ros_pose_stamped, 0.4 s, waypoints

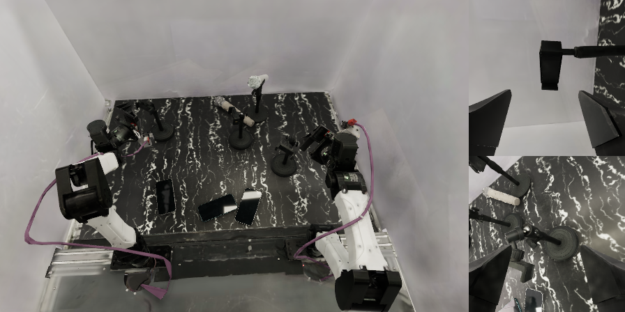R 296 -309 228, 90 -6 -43, -29 -82 -50, 91. L 496 337 213, 83 -54 -9, -8 4 -100, 89. Camera -173 -9 928, 53 -3 -85, -5 -100 0
right_pose: {position: {x: 0.2961, y: -0.3092, z: 0.2276}, orientation: {x: -0.802, y: 0.267, z: -0.517, w: 0.137}}
right_gripper: {position: 0.0906}
left_pose: {position: {x: 0.4959, y: 0.3367, z: 0.2128}, orientation: {x: -0.355, y: 0.646, z: -0.596, w: 0.318}}
left_gripper: {position: 0.0895}

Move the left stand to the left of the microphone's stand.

right_pose: {position: {x: 0.2961, y: -0.3092, z: 0.2278}, orientation: {x: -0.802, y: 0.267, z: -0.517, w: 0.137}}
left_pose: {position: {x: 0.5170, y: 0.3186, z: 0.2020}, orientation: {x: -0.328, y: 0.655, z: -0.602, w: 0.318}}
left_gripper: {position: 0.0828}
